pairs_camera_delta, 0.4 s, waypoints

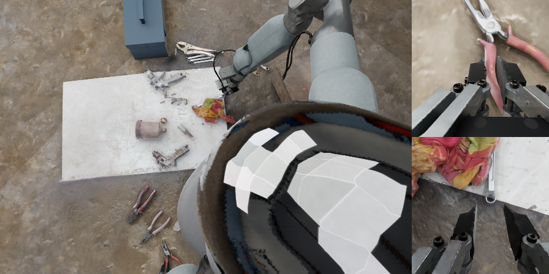R 97 -224 1201, -19 23 95, -36 -92 15, 28. L -183 586 1130, 2 -47 88, 100 2 -1, 12. Camera 1219, 0 -16 -99

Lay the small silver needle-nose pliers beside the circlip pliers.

R: position x=+0 y=+0 z=+0 rotation rx=+0.0 ry=-0.1 rz=+0.0 grip=-1 | L: position x=-2 y=+2 z=+0 rotation rx=+0.6 ry=-0.4 rz=-0.1 grip=-12
